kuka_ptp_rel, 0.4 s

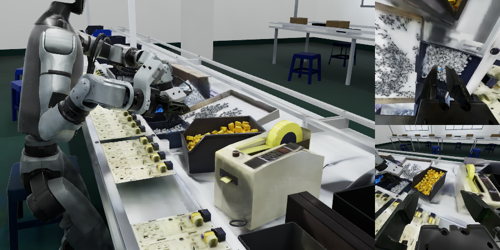R joints -7 -21 -58 -36 6 54 80, 238 -271 234, 87 40 -30, 41 -91 -4, 82. L joints -81 31 -69 10 -20 72 -43, 325 51 87, 17 -12 -98, -96 -22 -14, 16. Camera 20 -1056 467, 29 90 -33, 95 -31 0

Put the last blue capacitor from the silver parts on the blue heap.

L: PTP_REL {A1 -0.99, A2 -0.69, A3 -3.69, A4 1.78, A5 0.89, A6 0.64, A7 -1.48}
L: GRIP(15.4)
